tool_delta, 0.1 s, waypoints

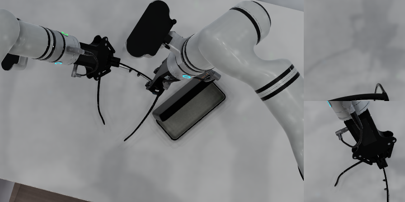R 8 839 301, -32 94 14, 50 4 87, 26. L -80 917 367, 53 83 18, 23 -35 91, 4. Camera 1034, 0 96 29, 100 0 0

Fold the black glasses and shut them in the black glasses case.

R516495513499500499500 L481493477502498503496
